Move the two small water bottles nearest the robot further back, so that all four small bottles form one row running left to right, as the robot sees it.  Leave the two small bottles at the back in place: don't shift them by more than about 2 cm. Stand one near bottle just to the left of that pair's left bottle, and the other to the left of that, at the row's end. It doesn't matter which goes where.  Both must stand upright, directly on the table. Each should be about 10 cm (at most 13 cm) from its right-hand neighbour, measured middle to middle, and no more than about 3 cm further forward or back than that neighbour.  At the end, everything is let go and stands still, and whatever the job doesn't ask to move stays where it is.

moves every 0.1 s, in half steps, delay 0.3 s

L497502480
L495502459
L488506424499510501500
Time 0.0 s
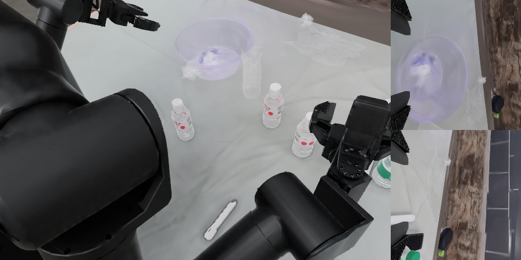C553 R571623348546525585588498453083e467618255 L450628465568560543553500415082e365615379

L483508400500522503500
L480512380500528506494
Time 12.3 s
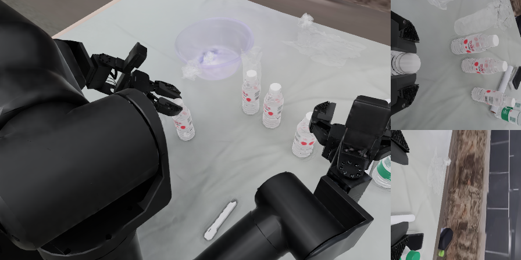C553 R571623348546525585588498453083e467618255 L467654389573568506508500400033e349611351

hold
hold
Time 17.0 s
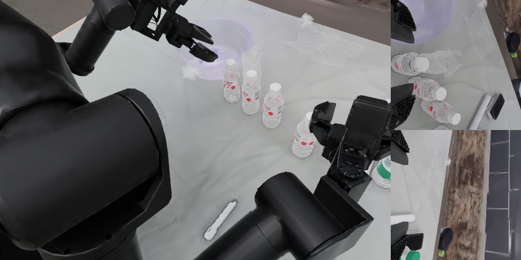C553 R571623348546525585588498453083e467618255 L498638426572568511514500401063e387614390

hold
hold
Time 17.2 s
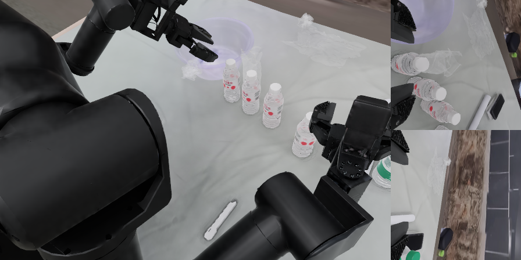C553 R571623348546525585588498453083e467618255 L498637426572568511514500401063e387614390

hold
hold
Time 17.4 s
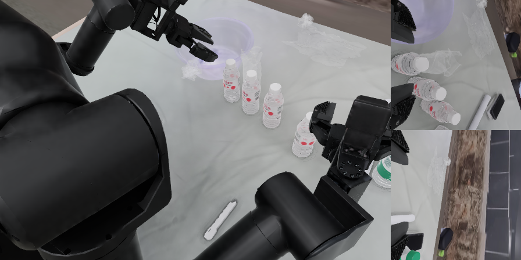C553 R571623348546525585588498453083e467618255 L498637426572568511514500401063e387614390

hold
hold
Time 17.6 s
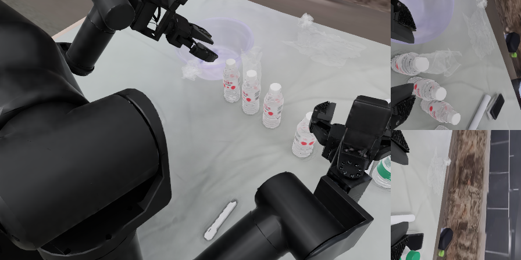C553 R571623348546525585588498453083e467618255 L498637426572568511514500401063e387614390

hold
hold
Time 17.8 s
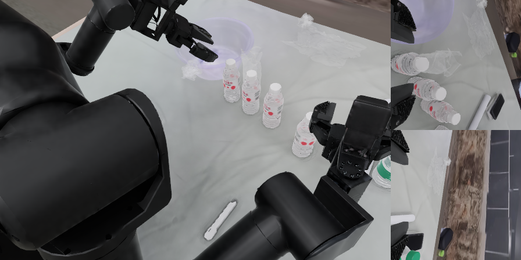C553 R571623348546525585588498453083e467618255 L498637426572568511514500401063e387614390

hold
hold
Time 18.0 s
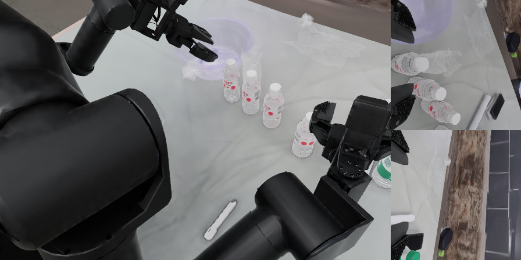C553 R571623348546525585588498453083e467618255 L498637426572568511514500401063e387614390

done
